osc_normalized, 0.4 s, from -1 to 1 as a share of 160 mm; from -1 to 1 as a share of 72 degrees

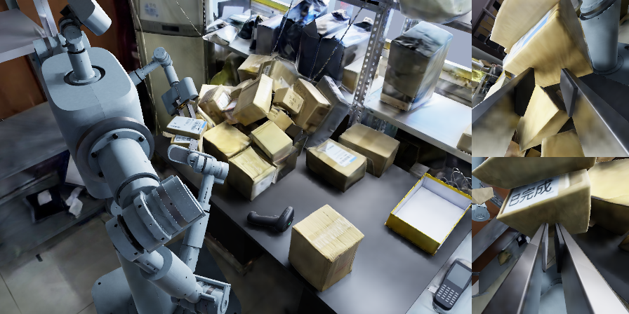R 269 132 185, 19 80 -58, 80 -46 -38, 8. L 353 283 185, -8 -89 -45, -67 38 -63, 36. Camera -76 -810 1089, 37 63 -68, 86 -50 0

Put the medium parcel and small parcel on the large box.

[0.334, -0.537, 0.267, 0.004, 0.006, -0.033, 0.85, 0.360, -0.555, 0.279, 0.003, 0.003, -0.029, 0.20]
